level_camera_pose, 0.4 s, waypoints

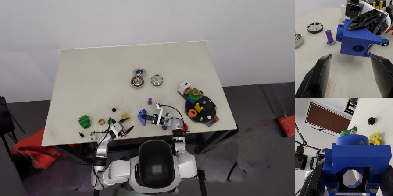R -27 959 422, -97 2 25, 11 92 38, 64. L -97 936 368, 77 16 62, 60 14 -79, 50. Camera 1049, 0 87 50, 100 0 0
R493740356403502525511592538064 L476734342577516562560514421050

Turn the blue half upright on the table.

R491738355403519515524575561049 L469729339560535572577500436050
